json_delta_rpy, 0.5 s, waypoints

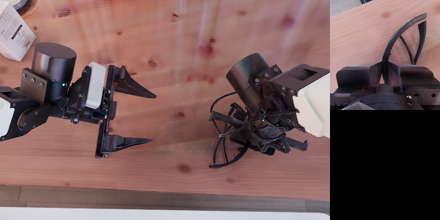R 210 -175 42, -2 -1 -100, 35 94 -1, 8. L 239 18 104, -6 -93 -36, 100 -5 -3, 84. Camera 72 -15 624, 33 0 -94, 1 -100 0

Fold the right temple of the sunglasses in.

{"right": {"position": {"x": -2.5, "y": -2.9, "z": -6.2}, "rotation": {"roll": 0.0, "pitch": -0.4, "yaw": -2.8}, "grip": 0.03}, "left": {"position": {"x": -0.7, "y": 14.5, "z": 7.3}, "rotation": {"roll": -0.5, "pitch": -0.1, "yaw": -0.8}, "grip": 1.00}}
